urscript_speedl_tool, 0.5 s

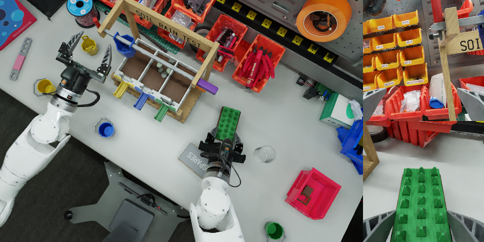R 149 865 111, 25 59 77, 95 -1 -30, 58. L -251 709 363, 47 -18 87, 88 16 -44, 81. Camera 921, 0 98 18, 100 0 0

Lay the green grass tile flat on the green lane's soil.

speedl(in_tool([0.191, -0.138, -0.078, -0.19, 0.03, 0.10]), a=5) # right
rq_move(113) # right
speedl(in_tool([0.000, 0.000, 0.000, 0.00, 0.00, 0.00]), a=5) # left
rq_move(0) # left
